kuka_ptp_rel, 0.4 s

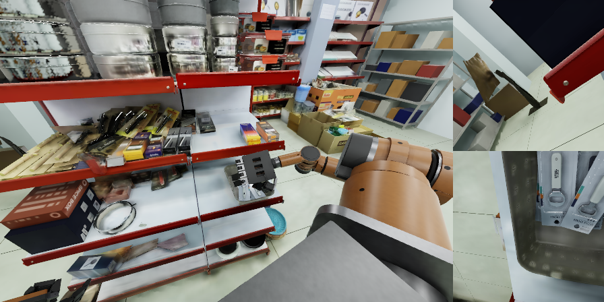R joints 91 -59 86 99 -80 37 -109, 515 -378 -138, 40 -27 -88, -77 -62 -16, 67, tips -96 -70 152, -115 -139 154, -91 -159 152, -37 -90 42, -19 -109 35. L joints -74 -79 -148 83 -71 -107 9, 576 519 -345, 86 33 -38, 31 -94 -10, 151, tips -95 46 167, -183 208 114, -159 232 111, -37 91 42, -19 109 34. Torso joints 521. Base. Head -29 34. Camera 82 -26 426, 73 -39 -56, -48 -88 0

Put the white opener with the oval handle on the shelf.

R: PTP_REL {A1 -0.03, A2 -4.50, A3 -0.77, A4 -8.42, A5 -4.38, A6 -3.82, A7 -6.62}
R: GRIP(67.0)
SET_base({forward 0.0, left 0.0, turn_left -0.20})
